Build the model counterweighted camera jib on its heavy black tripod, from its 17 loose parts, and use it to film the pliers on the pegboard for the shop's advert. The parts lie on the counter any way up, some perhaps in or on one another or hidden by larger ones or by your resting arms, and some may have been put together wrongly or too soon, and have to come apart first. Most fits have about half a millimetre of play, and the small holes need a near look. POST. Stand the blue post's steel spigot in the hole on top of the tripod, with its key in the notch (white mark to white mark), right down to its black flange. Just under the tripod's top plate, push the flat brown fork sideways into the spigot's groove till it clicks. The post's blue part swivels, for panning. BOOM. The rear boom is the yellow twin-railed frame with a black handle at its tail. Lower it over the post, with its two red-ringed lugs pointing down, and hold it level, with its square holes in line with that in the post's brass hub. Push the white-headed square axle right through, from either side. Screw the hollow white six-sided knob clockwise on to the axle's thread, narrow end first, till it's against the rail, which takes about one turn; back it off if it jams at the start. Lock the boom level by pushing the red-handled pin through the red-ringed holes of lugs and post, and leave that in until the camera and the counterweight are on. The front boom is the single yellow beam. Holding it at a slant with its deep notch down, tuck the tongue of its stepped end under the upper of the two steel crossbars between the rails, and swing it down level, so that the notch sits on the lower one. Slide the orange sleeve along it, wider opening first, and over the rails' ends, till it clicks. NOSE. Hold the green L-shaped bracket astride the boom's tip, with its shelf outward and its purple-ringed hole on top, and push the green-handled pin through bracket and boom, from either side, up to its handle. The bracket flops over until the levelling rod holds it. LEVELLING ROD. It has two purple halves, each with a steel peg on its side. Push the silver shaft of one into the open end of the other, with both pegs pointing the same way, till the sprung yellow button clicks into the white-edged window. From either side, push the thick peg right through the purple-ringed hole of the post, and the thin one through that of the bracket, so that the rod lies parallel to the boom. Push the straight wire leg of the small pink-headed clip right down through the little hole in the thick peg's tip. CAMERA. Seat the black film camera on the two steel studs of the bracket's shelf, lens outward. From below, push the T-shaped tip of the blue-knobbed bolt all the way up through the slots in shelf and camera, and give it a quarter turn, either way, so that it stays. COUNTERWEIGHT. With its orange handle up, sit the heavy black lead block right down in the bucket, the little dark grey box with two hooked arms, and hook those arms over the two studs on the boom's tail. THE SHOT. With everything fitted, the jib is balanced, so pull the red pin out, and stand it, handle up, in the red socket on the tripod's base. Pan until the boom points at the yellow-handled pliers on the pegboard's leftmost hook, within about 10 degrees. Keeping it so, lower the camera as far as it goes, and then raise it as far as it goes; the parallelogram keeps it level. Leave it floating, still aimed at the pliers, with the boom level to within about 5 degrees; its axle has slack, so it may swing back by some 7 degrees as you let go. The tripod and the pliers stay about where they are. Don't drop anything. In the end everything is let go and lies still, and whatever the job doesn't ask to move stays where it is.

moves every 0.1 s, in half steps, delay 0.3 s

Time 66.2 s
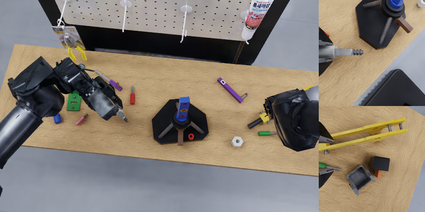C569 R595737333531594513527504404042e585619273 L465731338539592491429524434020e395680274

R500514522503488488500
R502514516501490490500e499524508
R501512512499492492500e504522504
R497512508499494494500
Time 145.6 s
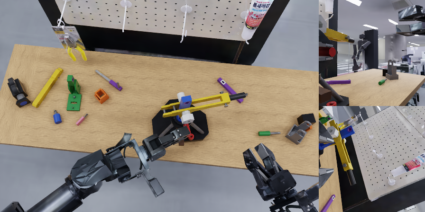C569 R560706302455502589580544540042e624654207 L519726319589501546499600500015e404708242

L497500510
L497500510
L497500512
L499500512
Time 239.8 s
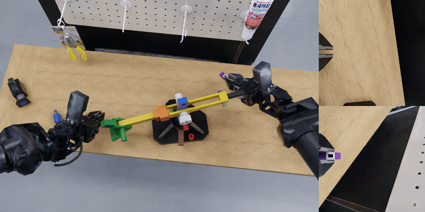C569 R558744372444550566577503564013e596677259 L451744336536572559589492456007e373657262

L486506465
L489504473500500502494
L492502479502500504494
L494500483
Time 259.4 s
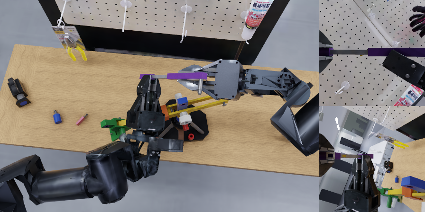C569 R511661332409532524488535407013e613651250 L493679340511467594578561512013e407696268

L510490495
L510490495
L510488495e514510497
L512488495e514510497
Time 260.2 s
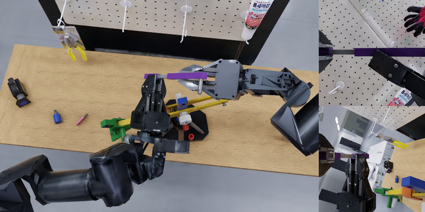C569 R511661332409532524487535407013e613651250 L496675339511467594578561512013e410697268

L506494495
L504498498
hold
hold
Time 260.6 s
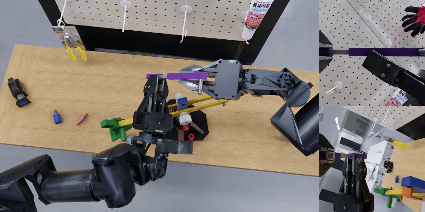C569 R511661332409532524488535407013e613651250 L498673338511467594578561512013e412698268

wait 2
L502498500500500498514
L502498500500500498512
L500500500500500500509
L496502502
L496502502
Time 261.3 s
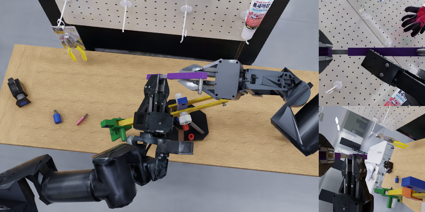C569 R511661332409532525487535407013e613651250 L498673337511467594579560512018e413698269

L496502502
L496502502
L496502502
hold
L497506488
L495510474
L491516455500500498500
L486516445
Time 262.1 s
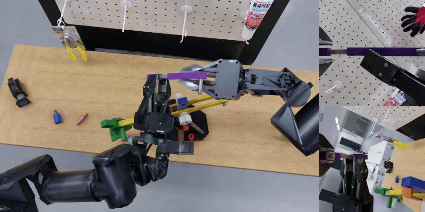C569 R511661332409532524487535407013e613651250 L498673337511467594579561512023e413698268

L465500457495500490500
L445480474494500483500e462514450
L434470481496498478500e460512446
L434476483494498481500
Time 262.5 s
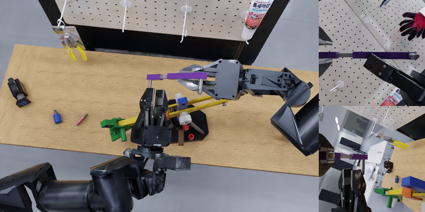C569 R511661332409532524487535407013e613651250 L495675329510467594580559512023e410700264

L434472487496498482500
L432470489496496482500
L451480493497498488500
L449486493
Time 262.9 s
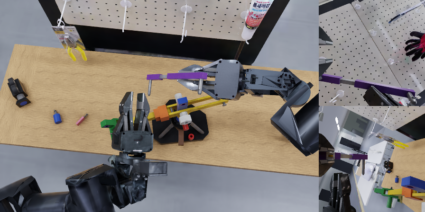C569 R511661332409532524487535407013e613651250 L483669325506469595587548510023e402701255

L437492491e441476452
L428490488e432466445
L449498491
L449508491501498508500
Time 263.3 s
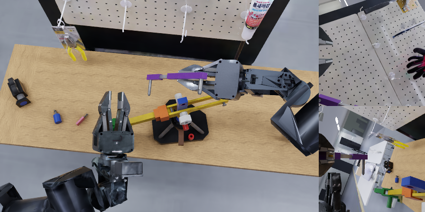C569 R511661332409532524487535407013e613651250 L472664323503470595590541510023e392698249

L437514491501500514500
L432518489502500518500
L451514491501500514500
L459518494499500512500
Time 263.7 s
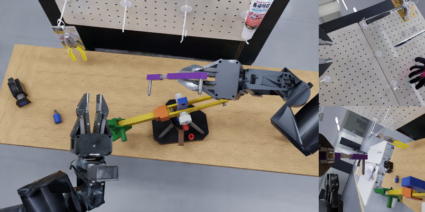C569 R511661332409532524487535407013e613651250 L460663321503469595589544511023e380689241

L461516494501500512500
L465516496501500514500
L472516497499500512500
L477512496499500510500
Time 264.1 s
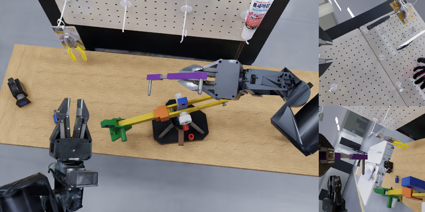C569 R511661332409532524487535407013e613651250 L450665320507468594585551512023e368671236

L481508496501500506500
L484508498501500506500
L486508499
L486506499500502504500
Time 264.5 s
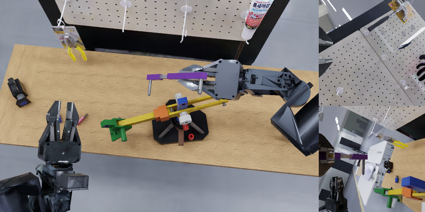C569 R511661332409532524487535407013e613651250 L444667319509468594581557512023e363658237

L486506498501502506500
L488508499
L496506498
hold
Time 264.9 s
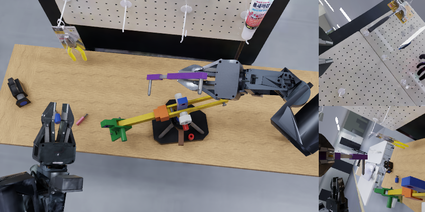C569 R511661332409532524487535407013e613651250 L441668318511467594580559512023e362651239

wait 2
R498506496486506499490
R495514492472514501490
R491512487470516501490
R493512487468516501490
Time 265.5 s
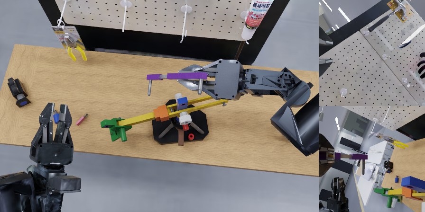C569 R511661332409532524487535407013e613651250 L441669318512467594579561511023e362648240

R493510489468518501490
R493510491470518501490
R491510489470516503490
R493512491468516503490
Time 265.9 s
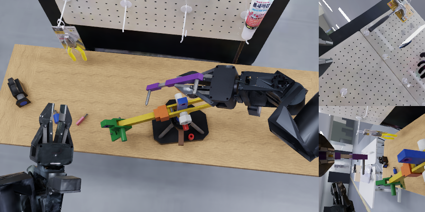C569 R510665330411538527476511404013e613649251 L441669318511467594579561511023e362648240

R493512491468516501490
R495510492470518501490
R495510492470518501490
R495514494468516501490
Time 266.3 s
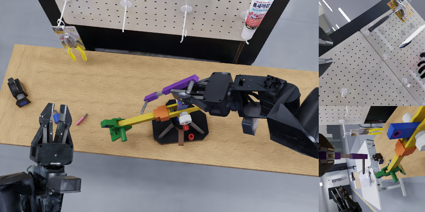C569 R508669327414544528462483409013e612648253 L441669318511467594579561511023e362648240

R493514495468516503490e488510515
R495516494468518501490e489512513
R495516492466518502490
R495514492466518504490
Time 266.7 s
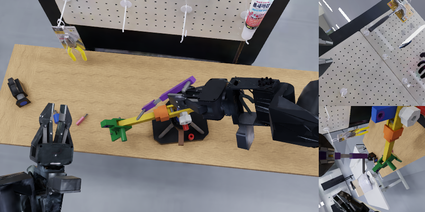C569 R506672325417549527451462421013e610648255 L441669318511467594579561511023e362648239

R495520492468518501490
R495520492468518501490
R493518491466518502490
R495518492466518502490
